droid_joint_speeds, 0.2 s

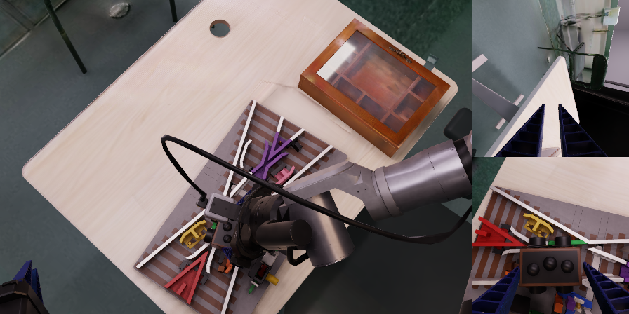R joints -63 -69 90 -120 -38 38 -44, 345 -145 72, 36 36 -86, 70 -72 -1, 88. L joints -26 66 -59 -117 -15 44 -89, 442 210 115, 81 -14 -57, 56 -9 82, 21. Camera 169 -56 1024, 29 -16 -94, -48 -88 0

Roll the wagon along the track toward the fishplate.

[-0.20, -0.12, 0.16, 0.34, -0.47, -0.39, -0.44, 0.15, 0.00, 0.00, 0.00, 0.00, 0.00, 0.00, 0.00, 0.79]
